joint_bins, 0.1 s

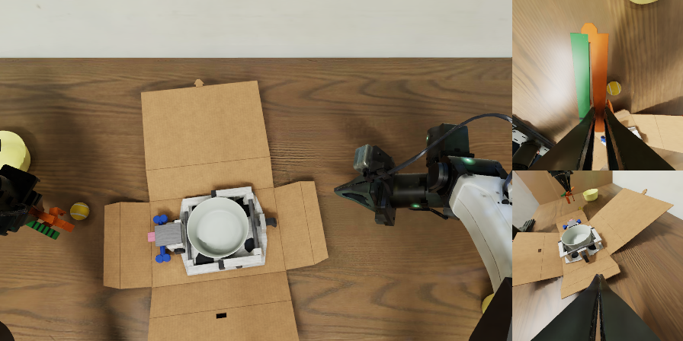R joints -7 111 77 -50 -59 -75, 384 -149 130, 15 85 -51, 95 -26 -16, 0. L joints 24 113 97 -74 3 -43, 345 398 120, 2 -4 -100, 93 -37 3, 13. Camera 151 3 818, 37 0 -93, 1 -100 0

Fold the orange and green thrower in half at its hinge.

126 128 128 120 128 117 0 128 128 128 128 129 128 0
